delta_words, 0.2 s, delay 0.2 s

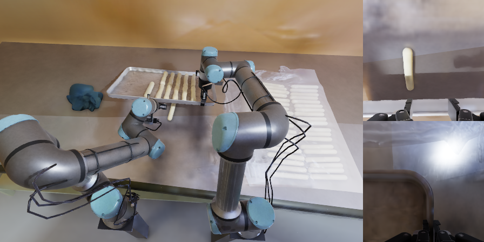R 141 897 748, -2 98 -21, -10 -21 -97, 8. L -118 872 711, 10 75 66, -99 1 14, 53. Camera 1080, 2 82 57, 100 -2 0

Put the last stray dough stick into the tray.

R right 1 up 30 away 14 tipnear 5 tipleft 1 close 8 L right 55 down 114 near 8 tipaway 8 cw 2 tipright 1 open 1
